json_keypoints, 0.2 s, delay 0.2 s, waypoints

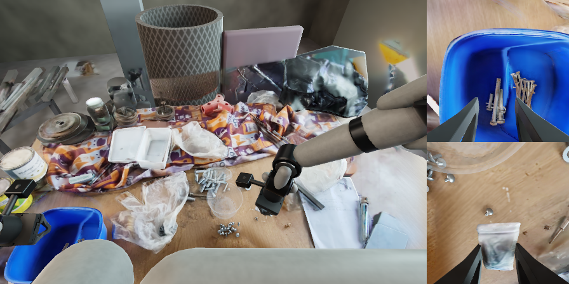R 382 -104 72, 2 4 -100, 88 -48 0, 32. L 282 506 148, 38 2 -93, 3 -100 0, 36. Base. Camera 65 60 691, 70 0 -71, 0 -100 0
{"right": {"points": [380.0, -109.8, 191.8, 359.5, -91.9, 72.1, 405.2, -117.1, 71.9]}, "left": {"points": [236.1, 504.0, 259.4, 282.5, 477.8, 148.3, 280.7, 534.0, 148.5]}, "base": [0.0, 0.0, 0.000]}

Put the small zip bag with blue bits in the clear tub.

{"right": {"points": [389.9, -83.3, 220.2, 372.1, -65.9, 100.5, 415.0, -84.8, 100.6]}, "left": {"points": [235.0, 503.2, 259.0, 282.6, 477.1, 148.1, 280.4, 535.0, 148.7]}}
